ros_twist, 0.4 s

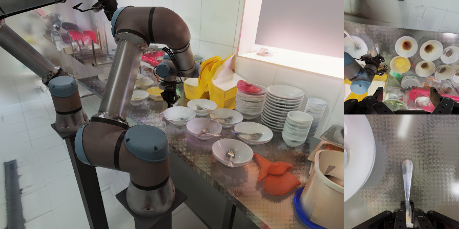R 539 173 23, 0 0 -100, -19 98 0, 10. L 379 365 470, 48 0 -88, -3 100 -1, 88. Camera -281 -689 598, 61 63 -47, 72 -70 0

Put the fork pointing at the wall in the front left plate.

right_twist: {linear: {x: -0.078, y: -0.097, z: 0.146}, angular: {x: 0.04, y: 0.22, z: -0.37}}
right_gripper: {position: 0.000}
left_twist: {linear: {x: 0.000, y: 0.000, z: 0.000}, angular: {x: 0.00, y: 0.00, z: 0.00}}
left_gripper: {position: 0.088}
